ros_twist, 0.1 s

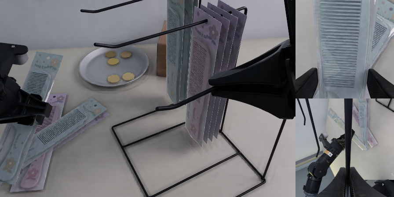R 197 -105 283, 43 78 -46, -43 -27 -86, 4. L 333 219 99, 42 0 -91, -19 -98 -9, 60. Camera 5 -34 450, 72 3 -69, 0 -100 -4

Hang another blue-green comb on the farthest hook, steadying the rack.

right_twist: {linear: {x: 0.000, y: 0.000, z: 0.000}, angular: {x: 0.00, y: 0.00, z: 0.00}}
right_gripper: {position: 0.000}
left_twist: {linear: {x: -0.014, y: -0.015, z: 0.057}, angular: {x: -0.05, y: -0.57, z: -0.40}}
left_gripper: {position: 0.055}
